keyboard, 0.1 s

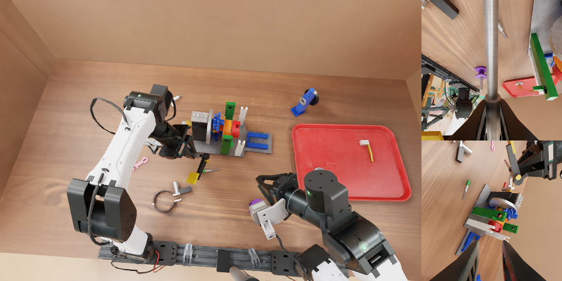R 141 607 145, -57 62 54, -32 -77 55, 25. L -46 682 250, 56 80 -20, 35 -2 94, 15. Camera 868, 1 92 40, 100 -2 0

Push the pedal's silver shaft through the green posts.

R> a3 r4 s3 i2 q1 l2 L> d13 r4 s5 k1 l1 x15
